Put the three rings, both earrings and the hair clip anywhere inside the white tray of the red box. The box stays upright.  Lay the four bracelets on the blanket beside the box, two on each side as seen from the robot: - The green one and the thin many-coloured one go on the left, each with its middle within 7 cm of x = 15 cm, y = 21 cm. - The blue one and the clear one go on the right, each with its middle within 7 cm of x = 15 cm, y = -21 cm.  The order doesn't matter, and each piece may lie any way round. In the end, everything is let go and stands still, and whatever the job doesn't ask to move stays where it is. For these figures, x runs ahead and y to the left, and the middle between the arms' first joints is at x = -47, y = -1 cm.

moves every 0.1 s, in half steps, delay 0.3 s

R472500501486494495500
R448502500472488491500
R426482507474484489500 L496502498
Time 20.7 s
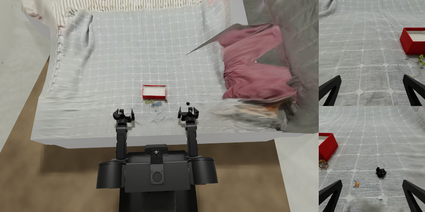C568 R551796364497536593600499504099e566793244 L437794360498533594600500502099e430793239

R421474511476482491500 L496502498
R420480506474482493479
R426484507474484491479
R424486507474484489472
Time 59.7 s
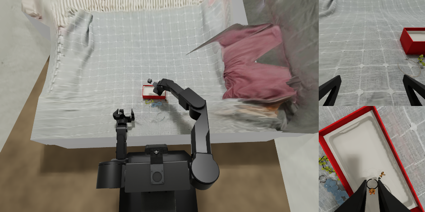C568 R493800398470594516546500589018e553721339 L437794360498533594600500502099e430793239

R500498504
R498498504
R498498504
R498496504
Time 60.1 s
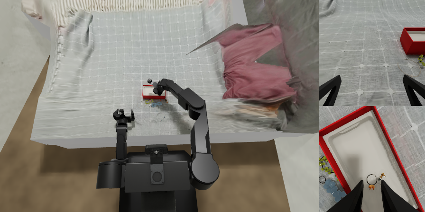C568 R493801399470594515546500589029e553721339 L437794360498533594600500502099e430793239

R500498502
R498496502
hold
R498496502
hold
R498498502
R498498502
R498496502
R498496502
R498498502
R498498502
hold
R498472502
R498448502
R515430483502508502500
R539416476506518504500
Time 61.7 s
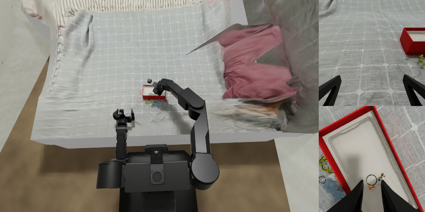C568 R493801399471594515546500589029e554720339 L437794360498533594600500502099e430793239

R556442452504516506516
R547472440500512506516
R529484433498508506510
R533500435498512506506
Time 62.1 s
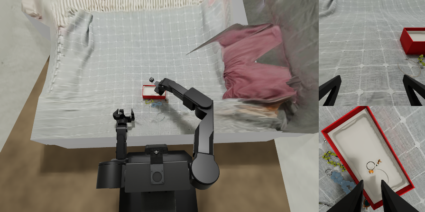C568 R499793396474595520556498583032e564717338 L437794360498533594600500502099e430793239

R541510442498512504505
R540514450498510502500
R528506463500508502500
R515510475500506502500
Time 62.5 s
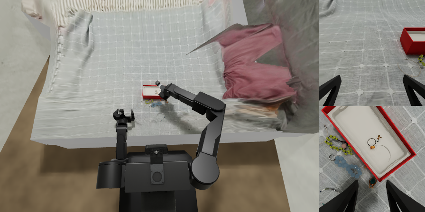C568 R508792385476594523565498576047e579717333 L437794360498533594600500502099e430793239

R513516487502506502500
R514520493500506502500
R516516493500506500500
R516512497
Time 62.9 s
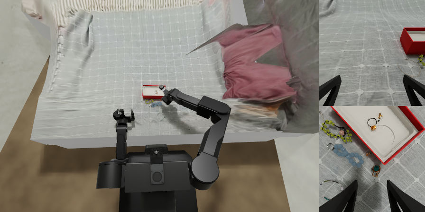C568 R512795379476594523569500572048e585720330 L437794360498533594600500502099e430793239

R514508497500504500500
R514510497
R514512497500506502500
R514508499
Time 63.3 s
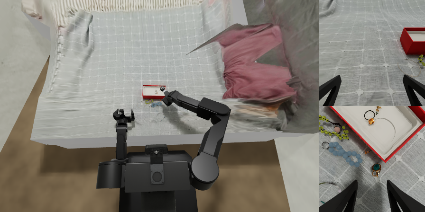C568 R514798378477594524572500570048e586722330 L437794360498533594600500502099e430793239

R512502499
R510496500
R508494502
R508496502
